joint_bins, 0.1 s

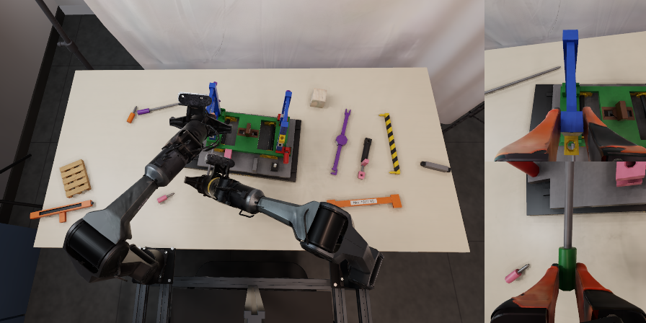R joints 65 117 -82 -11 31 85, 239 139 88, 31 37 -87, -12 -90 -43, 17. L joints -24 92 -70 30 36 -44, 396 125 241, 70 -8 -71, -13 -99 -1, 18. Camera 2 -3 980, 33 3 -94, 2 -100 -3

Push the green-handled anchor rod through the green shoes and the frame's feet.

126 128 129 130 125 126 0 128 128 128 128 128 128 0
